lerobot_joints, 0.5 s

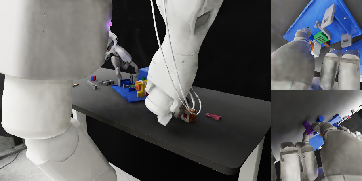R joints 3 -74 30 102 -92 -45 1, 257 -251 23, 23 60 -76, -94 35 0, 17, tips -39 -87 193, -37 -110 193, -19 -80 97, 0 -82 92, 20 -87 81. L joints 98 -34 -46 92 -91 -11 -10, 416 70 69, -8 -16 -98, 90 -44 -1, 69, tips -52 62 200, -51 142 200, -17 78 100, 1 80 93, 21 82 84. Camera -416 -699 347, 73 62 -30, 65 -76 0
{"right_j1.pos": 2.6, "right_j2.pos": -73.9, "right_j3.pos": 29.8, "right_j4.pos": 102.3, "right_j5.pos": -92.4, "right_j6.pos": -45.1, "right_j7.pos": 0.5, "right_grip.pos": 18, "right_thumb_x.pos": -38.8, "right_thumb_y.pos": -86.8, "right_thumb_z.pos": 192.6, "right_index_x.pos": -36.8, "right_index_y.pos": -109.9, "right_index_z.pos": 193.0, "right_middle_x.pos": -19.2, "right_middle_y.pos": -79.9, "right_middle_z.pos": 96.5, "right_ring_x.pos": 0.2, "right_ring_y.pos": -82.0, "right_ring_z.pos": 92.4, "right_little_x.pos": 20.0, "right_little_y.pos": -87.5, "right_little_z.pos": 80.9, "left_j1.pos": 98.5, "left_j2.pos": -34.1, "left_j3.pos": -45.7, "left_j4.pos": 91.8, "left_j5.pos": -90.6, "left_j6.pos": -10.9, "left_j7.pos": -10.1, "left_grip.pos": 72, "left_thumb_x.pos": -52.1, "left_thumb_y.pos": 62.4, "left_thumb_z.pos": 199.9, "left_index_x.pos": -51.2, "left_index_y.pos": 142.4, "left_index_z.pos": 199.7, "left_middle_x.pos": -16.6, "left_middle_y.pos": 78.2, "left_middle_z.pos": 100.3, "left_ring_x.pos": 1.2, "left_ring_y.pos": 79.6, "left_ring_z.pos": 92.9, "left_little_x.pos": 20.8, "left_little_y.pos": 82.4, "left_little_z.pos": 84.1}

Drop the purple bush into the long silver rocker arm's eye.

{"right_j1.pos": 2.0, "right_j2.pos": -79.4, "right_j3.pos": 30.3, "right_j4.pos": 108.8, "right_j5.pos": -91.3, "right_j6.pos": -45.7, "right_j7.pos": -2.0, "right_grip.pos": 0, "right_thumb_x.pos": -38.8, "right_thumb_y.pos": -86.8, "right_thumb_z.pos": 192.6, "right_index_x.pos": -36.8, "right_index_y.pos": -109.9, "right_index_z.pos": 193.0, "right_middle_x.pos": -19.2, "right_middle_y.pos": -79.9, "right_middle_z.pos": 96.5, "right_ring_x.pos": 0.2, "right_ring_y.pos": -82.0, "right_ring_z.pos": 92.4, "right_little_x.pos": 20.0, "right_little_y.pos": -87.5, "right_little_z.pos": 80.9, "left_j1.pos": 98.5, "left_j2.pos": -34.1, "left_j3.pos": -45.7, "left_j4.pos": 91.8, "left_j5.pos": -90.6, "left_j6.pos": -10.9, "left_j7.pos": -10.1, "left_grip.pos": 74, "left_thumb_x.pos": -52.1, "left_thumb_y.pos": 62.5, "left_thumb_z.pos": 200.0, "left_index_x.pos": -51.1, "left_index_y.pos": 142.3, "left_index_z.pos": 199.7, "left_middle_x.pos": -16.6, "left_middle_y.pos": 78.2, "left_middle_z.pos": 100.3, "left_ring_x.pos": 1.2, "left_ring_y.pos": 79.7, "left_ring_z.pos": 92.9, "left_little_x.pos": 20.8, "left_little_y.pos": 82.4, "left_little_z.pos": 84.1}
